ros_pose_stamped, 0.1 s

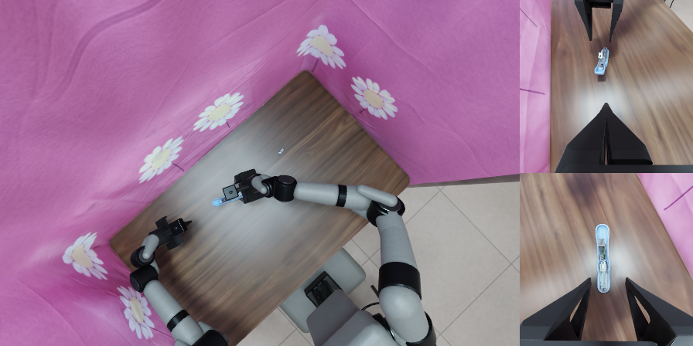R 508 -47 72, 20 52 -83, 93 -36 0, 54. L 540 153 111, -17 -70 -69, -97 24 -1, 0. Camera 447 -86 1205, 5 -5 -100, -67 -75 0
right_pose: {position: {x: 0.5080, y: -0.0471, z: 0.0725}, orientation: {x: -0.790, y: -0.540, z: -0.241, w: 0.164}}
right_gripper: {position: 0.0538}
left_pose: {position: {x: 0.5397, y: 0.1526, z: 0.1115}, orientation: {x: 0.567, y: -0.724, z: 0.245, w: 0.308}}
left_gripper: {position: 0.0000}

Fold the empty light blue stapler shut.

right_pose: {position: {x: 0.5030, y: -0.0491, z: 0.0589}, orientation: {x: -0.786, y: -0.538, z: -0.252, w: 0.174}}
right_gripper: {position: 0.0474}
left_pose: {position: {x: 0.5397, y: 0.1526, z: 0.1115}, orientation: {x: 0.567, y: -0.724, z: 0.244, w: 0.308}}
